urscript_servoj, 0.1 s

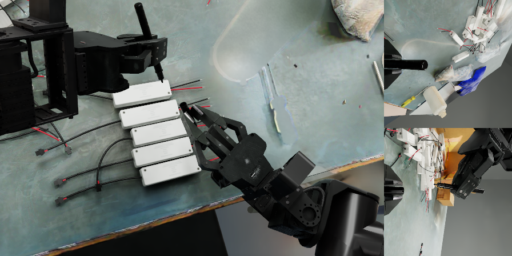R joints 22 -41 47 -117 -10 -13 -25, 304 -41 125, 86 50 -10, 50 -87 2, 12. L joints -11 31 -14 -116 82 69 -2, 393 15 207, 22 -88 -41, -60 -46 65, 12. Camera 188 170 719, 16 -32 -93, -26 -92 28
servoj([0.3925, -0.7138, 0.8128, -2.0360, -0.1732, -0.2283, -0.4351]) # right
rq_move(228) # right
servoj([-0.1949, 0.5426, -0.2496, -2.0190, 1.4246, 1.1985, -0.0270]) # left
rq_move(226) # left

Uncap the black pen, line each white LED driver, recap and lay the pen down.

servoj([0.3948, -0.6874, 0.8139, -2.0259, -0.1504, -0.2566, -0.4590]) # right
rq_move(255) # right
servoj([-0.1992, 0.5189, -0.2520, -2.0064, 1.4475, 1.2053, -0.0036]) # left
rq_move(255) # left
